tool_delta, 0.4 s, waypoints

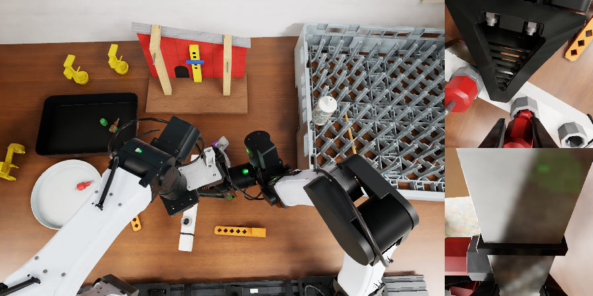R -63 702 166, -95 17 -25, 18 98 0, 24. L -80 659 145, 16 99 1, 46 -6 -89, 20. Camera 792, 0 93 36, 100 0 0

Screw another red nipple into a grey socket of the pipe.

R500500500500500500487 L497505506497500553487
